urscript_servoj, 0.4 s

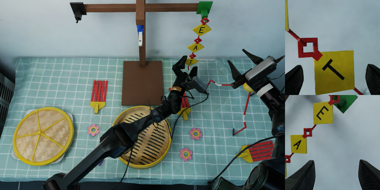R joints -33 84 -56 -77 -58 22, 412 -325 341, 90 43 -4, 35 -67 66, 50. L joints -52 158 -134 -48 -37 88, 515 -208 149, 91 -41 8, -24 -66 -71, 74. Camera 0 -10 949, 41 1 -91, 0 -100 -1
servoj([-0.5692, 1.4639, -0.9703, -1.3443, -1.0203, 0.3761]) # right
rq_move(126) # right
servoj([-0.9007, 2.7606, -2.3312, -0.8315, -0.6443, 1.5304]) # left
rq_move(66) # left

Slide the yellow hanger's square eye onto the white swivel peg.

servoj([-0.9274, 1.2729, -0.6906, -1.4097, -1.0344, 0.6566]) # right
rq_move(128) # right
servoj([-0.9300, 2.4888, -1.7792, -0.6719, -0.7784, 1.2692]) # left
rq_move(65) # left
